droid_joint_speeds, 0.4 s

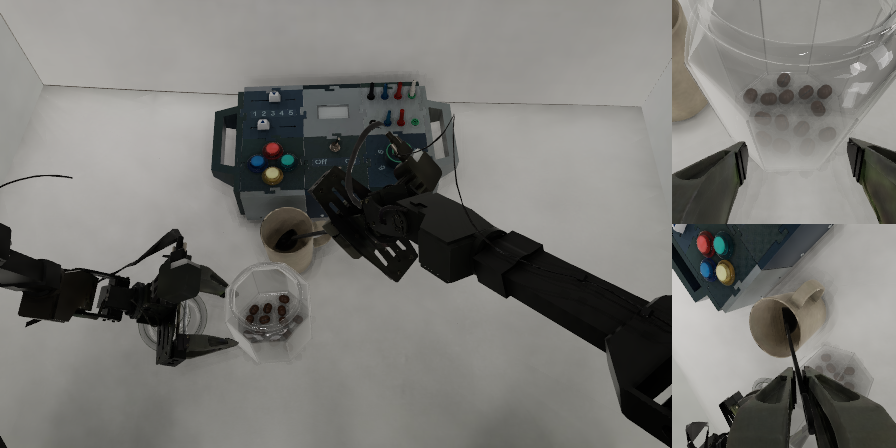R joints 36 7 26 16 26 60, 351 1 180, 34 42 -84, -49 -69 -53, 3. L joints 5 26 50 -80 56 161, 271 148 56, 6 -80 -59, -99 -10 3, 66. Camera -4 -13 869, 47 1 -88, 3 -100 0

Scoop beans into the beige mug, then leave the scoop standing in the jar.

[0.03, 0.21, -1.10, -0.26, 1.32, -0.01, 1.00, 0.00, 0.00, 0.00, 0.00, 0.00, 0.00, 0.00]
